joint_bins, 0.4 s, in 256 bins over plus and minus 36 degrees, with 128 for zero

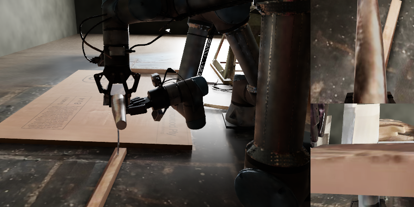R joints 117 -55 133 -244 -95 -172, 495 62 196, 91 35 -24, 33 -94 -9, 28. L joints 52 -85 98 -93 -82 36, 475 146 257, -4 21 -98, 97 26 1, 44. Camera 276 890 536, 11 -93 -34, -99 -12 1

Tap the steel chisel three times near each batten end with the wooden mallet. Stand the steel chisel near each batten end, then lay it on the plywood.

128 128 128 128 128 128 1 128 128 128 128 128 128 10
